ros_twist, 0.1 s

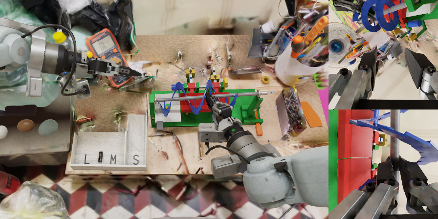R 491 -67 140, 88 33 -34, 32 10 94, 10. L 504 130 231, 12 -87 -49, 50 48 -72, 35. Camera 103 46 844, 44 1 -90, 1 -100 -1

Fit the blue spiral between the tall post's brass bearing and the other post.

right_twist: {linear: {x: 0.000, y: 0.000, z: 0.000}, angular: {x: 0.00, y: 0.00, z: 0.00}}
right_gripper: {position: 0.000}
left_twist: {linear: {x: 0.000, y: 0.000, z: 0.000}, angular: {x: 0.00, y: 0.00, z: 0.00}}
left_gripper: {position: 0.036}
